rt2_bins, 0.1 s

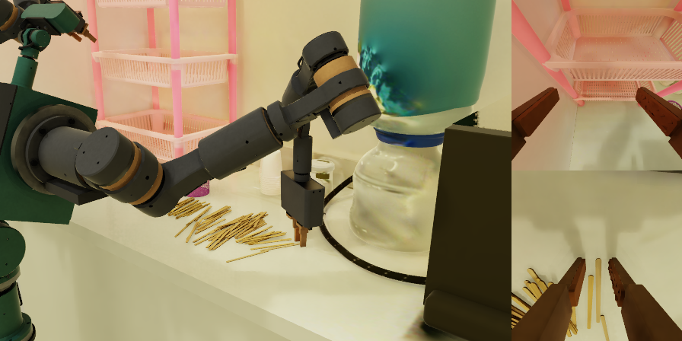R 419 -455 12, 1 0 -100, -51 -86 -1, 21. L 452 397 441, 78 1 -62, 1 -100 0, 72. Camera -438 -1005 507, 74 59 -31, 62 -78 0

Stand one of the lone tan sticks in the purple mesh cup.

0 129 128 127 128 128 128 195 128 128 128 128 128 128 0
